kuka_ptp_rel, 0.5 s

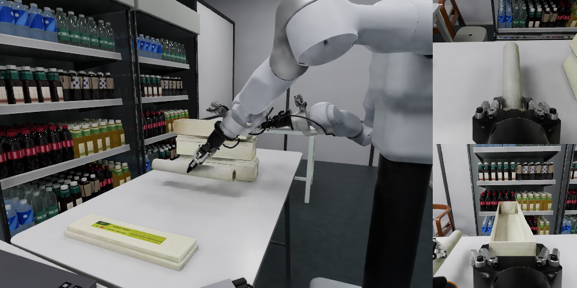R joints -50 64 -23 123 40 -21 69, 504 -71 197, 96 -5 -26, -5 -100 0, 79. L joints -24 -46 80 -99 -120 7 -51, 620 148 90, 64 -4 -77, -6 -100 0, 42. Camera 250 886 353, 35 -91 -21, -93 -36 -1

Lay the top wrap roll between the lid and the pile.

R: GRIP(38.8)
L: PTP_REL {A1 6.89, A2 -0.97, A3 -0.56, A4 4.62, A5 5.04, A6 -2.38, A7 3.31}
L: GRIP(0.0)
